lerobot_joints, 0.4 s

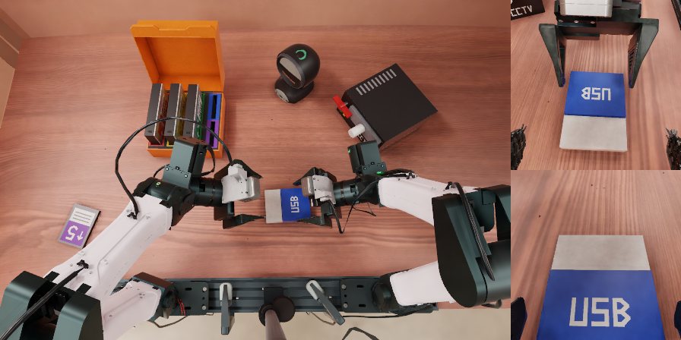R joints 11 97 32 -14 -57 -76, 216 -71 47, -4 84 -53, 100 3 -1, 91. L joints -20 78 35 -19 52 54, 212 35 125, 2 -84 -54, -100 -3 2, 91. Camera 58 28 787, 31 1 -95, -1 -100 -2
{"right_j1.pos": 10.6, "right_j2.pos": 97.0, "right_j3.pos": 32.5, "right_j4.pos": -14.0, "right_j5.pos": -56.8, "right_j6.pos": -75.9, "right_grip.pos": 100, "left_j1.pos": -19.9, "left_j2.pos": 78.2, "left_j3.pos": 35.4, "left_j4.pos": -18.8, "left_j5.pos": 51.7, "left_j6.pos": 54.0, "left_grip.pos": 99}

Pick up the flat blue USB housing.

{"right_j1.pos": 10.7, "right_j2.pos": 97.1, "right_j3.pos": 32.5, "right_j4.pos": -13.9, "right_j5.pos": -56.2, "right_j6.pos": -75.4, "right_grip.pos": 100, "left_j1.pos": -19.9, "left_j2.pos": 78.2, "left_j3.pos": 35.4, "left_j4.pos": -18.8, "left_j5.pos": 51.6, "left_j6.pos": 54.0, "left_grip.pos": 100}
